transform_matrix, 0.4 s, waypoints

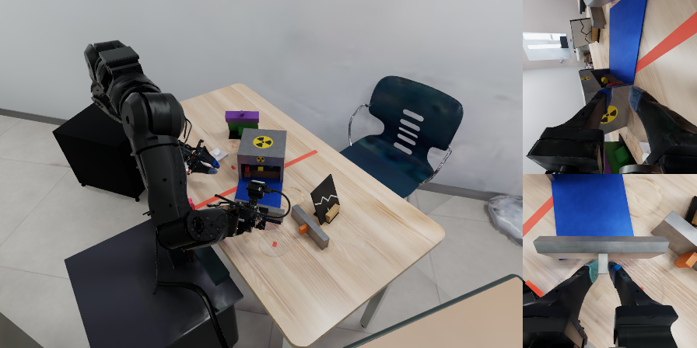R 220 -175 58, 49 45 -75, 66 -75 -3, 12. L 210 60 78, 61 -68 -41, -32 26 -91, 22. Camera -124 -718 825, 41 61 -68, 83 -56 0
right matrix: 0.573 0.659 0.488 0.220 0.478 -0.752 0.455 -0.175 0.666 -0.027 -0.745 0.058; gripper: 0.012
left matrix: -0.729 -0.316 0.608 0.210 -0.682 0.262 -0.682 0.060 0.056 -0.912 -0.407 0.078; gripper: 0.022

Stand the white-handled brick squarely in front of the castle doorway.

right matrix: 0.485 0.741 0.464 0.286 0.528 -0.672 0.520 -0.081 0.697 -0.007 -0.717 0.052; gripper: 0.000
left matrix: -0.729 -0.316 0.607 0.209 -0.682 0.263 -0.682 0.060 0.056 -0.912 -0.407 0.078
